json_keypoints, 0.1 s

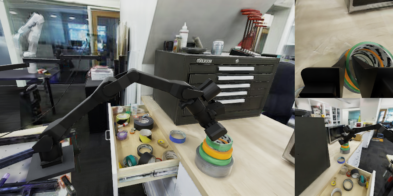R 595 -223 128, 62 -27 -74, -41 -91 -1, 11. Camera 96 -539 459, 45 82 -35, 88 -46 5
{"arm": {"points": [521.0, -190.2, 216.6, 601.1, -208.6, 127.8, 588.6, -236.4, 127.6]}}

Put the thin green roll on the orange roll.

{"arm": {"points": [521.2, -190.1, 210.8, 598.9, -213.3, 121.8, 590.7, -231.6, 121.7]}}
